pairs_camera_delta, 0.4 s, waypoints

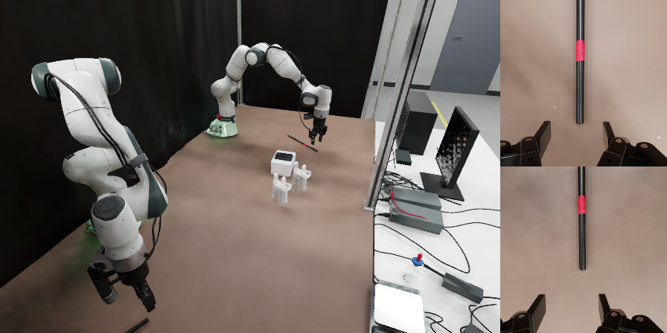R -302 387 810, 5 85 52, -66 -36 66, 62. L 425 -160 1794, -1 85 52, 83 -28 48, 62. Camera 854, 0 -86 -52

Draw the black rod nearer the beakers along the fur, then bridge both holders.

R: position x=-21 y=+38 z=+10 rotation rx=-0.1 ry=-2.2 rz=+2.4 grip=+1 | L: position x=+3 y=+1 z=+0 rotation rx=-0.2 ry=+0.9 rz=+0.0
